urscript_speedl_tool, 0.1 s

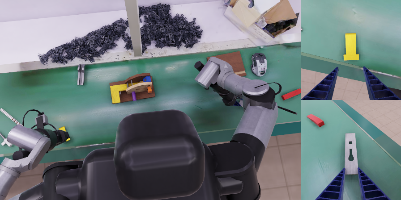R 435 1130 215, 72 61 -33, -42 0 -91, 30. L -401 1087 34, -3 100 9, 92 -1 40, 57. Camera 1159, 0 98 20, 100 0 0

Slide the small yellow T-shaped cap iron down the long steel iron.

speedl(in_tool([-0.004, 0.001, 0.009, 0.00, 0.00, 0.00]), a=5) # right
rq_move(255) # right
speedl(in_tool([0.000, 0.000, 0.000, 0.00, 0.00, 0.00]), a=5) # left
rq_move(113) # left
